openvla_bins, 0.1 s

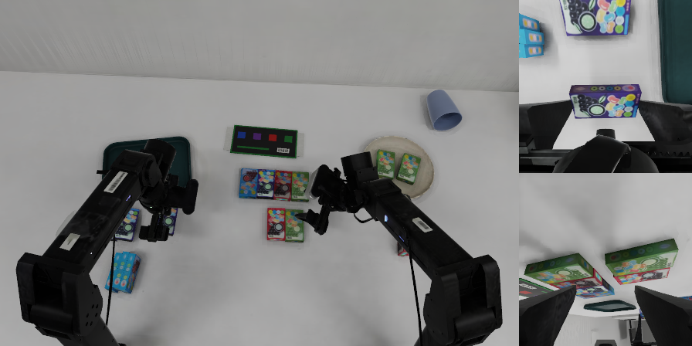R 110 76 910, -65 17 74, -36 79 -49, 70. L -226 102 877, -2 46 89, 6 -89 46, 81. Camera 883, 1 -48 -88

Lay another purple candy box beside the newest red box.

138 122 130 126 137 139 171 139 128 128 128 132 126 220
